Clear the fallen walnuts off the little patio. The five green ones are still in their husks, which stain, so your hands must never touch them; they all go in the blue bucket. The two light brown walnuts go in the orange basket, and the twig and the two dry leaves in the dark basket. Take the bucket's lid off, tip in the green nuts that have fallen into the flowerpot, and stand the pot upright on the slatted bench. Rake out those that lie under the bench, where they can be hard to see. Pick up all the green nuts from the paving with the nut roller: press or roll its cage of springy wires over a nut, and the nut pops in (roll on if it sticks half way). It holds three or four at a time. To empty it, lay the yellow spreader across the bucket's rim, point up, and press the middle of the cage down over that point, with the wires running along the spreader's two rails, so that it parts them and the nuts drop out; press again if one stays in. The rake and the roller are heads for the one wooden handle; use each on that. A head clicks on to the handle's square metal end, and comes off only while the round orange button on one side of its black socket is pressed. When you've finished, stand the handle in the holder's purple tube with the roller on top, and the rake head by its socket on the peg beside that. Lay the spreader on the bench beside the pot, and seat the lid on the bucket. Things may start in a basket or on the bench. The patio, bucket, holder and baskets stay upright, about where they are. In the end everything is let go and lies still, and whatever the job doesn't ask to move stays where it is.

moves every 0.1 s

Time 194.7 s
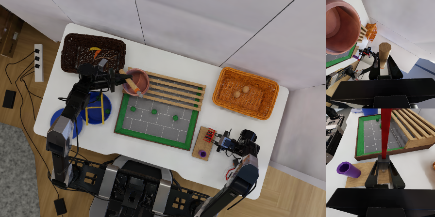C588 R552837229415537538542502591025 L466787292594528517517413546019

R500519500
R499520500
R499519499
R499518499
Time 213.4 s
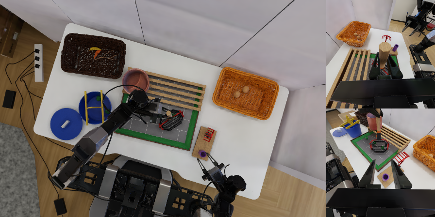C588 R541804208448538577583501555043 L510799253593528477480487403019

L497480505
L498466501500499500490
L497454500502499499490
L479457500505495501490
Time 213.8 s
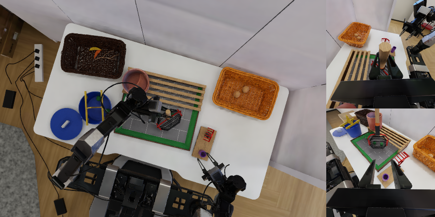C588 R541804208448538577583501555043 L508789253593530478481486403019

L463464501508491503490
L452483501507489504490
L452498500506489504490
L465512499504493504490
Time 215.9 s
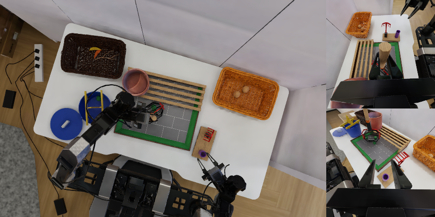C588 R541804208448538577583501555043 L493793250587548487480510403019

L502518498
L500518498
L500519498
L500520498
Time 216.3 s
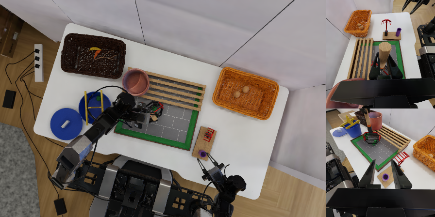C588 R541804208448538577583501555043 L493798250587548487480511403019

L499514500
L498509501
L503505496
L507505489
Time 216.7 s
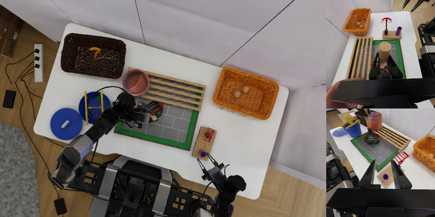C588 R541804208448538577583501555043 L493799250587548488481511402019

L509504485
L510505481
L507493487
L503481494
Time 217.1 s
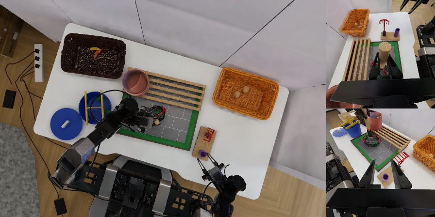C588 R541804208448538577583501555043 L496799246586549487480509402019

L498468500499498500490
L494460503500496498490
L479470509499486497490
L464484517498476496490
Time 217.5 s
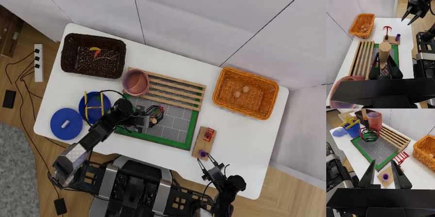C588 R541804208448538577583501555043 L491787249589546498494508401019

L453496519497472495490
L450500518496471495490
L453501517496473496490
L458501515496475496490
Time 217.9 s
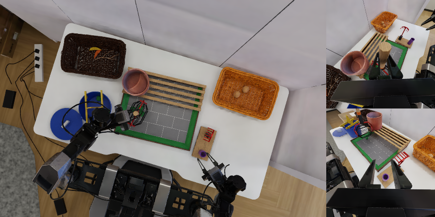C588 R541804208448538577583501555043 L473786257585542531533502406019

L470500511498482497490
L479500507499488498490
L490500503499494499490
L496500501
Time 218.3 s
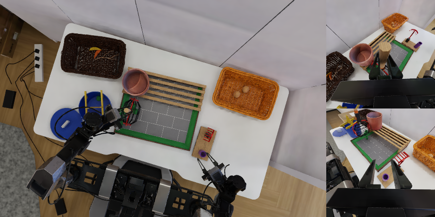C588 R541804208448538577583501555043 L466786259581540543547500412019

hold
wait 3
L512501496
L524502492
L539505485499503499490
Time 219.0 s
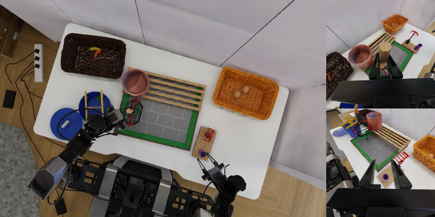C588 R541804208448538577583501555043 L470786258580540544549500413019

L547507482499504499490
L539513485
L530517488
L516519494
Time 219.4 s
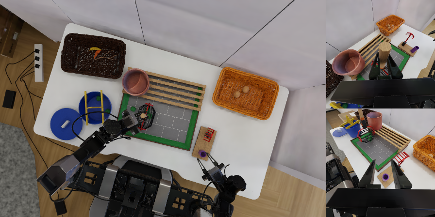C588 R541804208448538577583501555043 L483790254582539542546499411019

L507519497
L503518498
L502518498
L502518498
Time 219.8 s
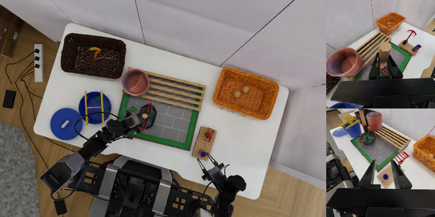C588 R541804208448538577583501555043 L483796254582539542546499411019

L502518498
L509512496
L515507494
L506505496
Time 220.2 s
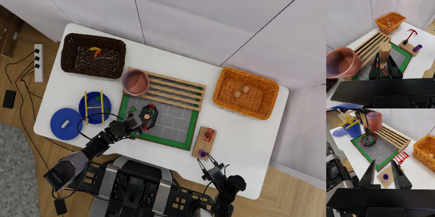C588 R541804208448538577583501555043 L486798253582538543546499411019

L492504500
L484505503
L482505504
L490493502
